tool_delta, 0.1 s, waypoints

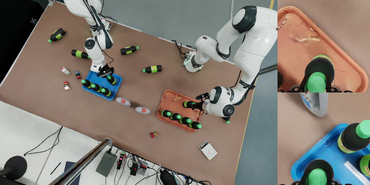R -244 1006 303, 13 93 -33, -91 -2 -42, 31. L 473 1005 72, -7 98 17, 93 0 36, 31. Camera 1193, 1 99 17, 100 -1 0

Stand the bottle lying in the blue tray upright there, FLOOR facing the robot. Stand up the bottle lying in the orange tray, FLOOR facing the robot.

R500500502500500501470 L497501506500499500469
